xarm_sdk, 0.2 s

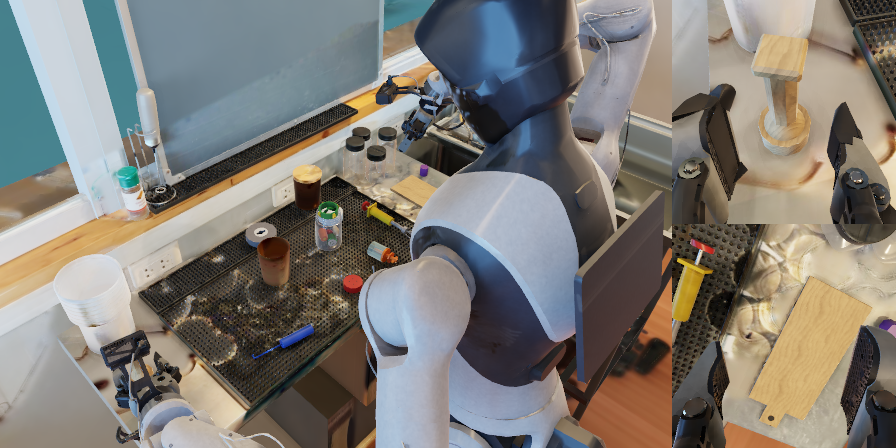R 421 -282 178, 38 18 -91, 42 -91 0, 69. L 375 500 80, 93 -19 -31, -20 -98 0, 51. Camera -282 681 903, 54 -55 -64, -71 -70 0
right.set_servo_cartesian([421.3, -281.7, 177.6, -179.9, -25.1, 24.7])
right.set_gripper_position(488)
left.set_servo_cartesian([375.1, 500.0, 79.6, 179.9, -72.2, -11.4])
left.set_gripper_position(356)

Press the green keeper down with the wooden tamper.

right.set_servo_cartesian([421.2, -281.6, 177.7, -179.9, -25.1, 24.8])
right.set_gripper_position(495)
left.set_servo_cartesian([394.3, 501.3, 74.0, 180.0, -72.1, -16.8])
left.set_gripper_position(350)
